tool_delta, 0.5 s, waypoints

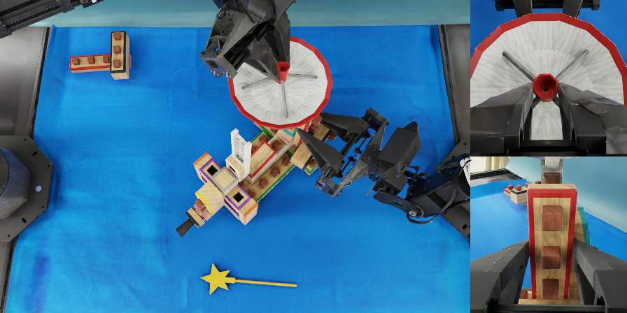R 113 647 255, -80 1 60, 60 -1 80, 31. L 55 530 298, 55 73 -41, -60 1 -80, 18. Camera 791, -2 95 30, 100 2 0

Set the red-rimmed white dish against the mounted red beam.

R500500500500500500469 L504500510500502500482
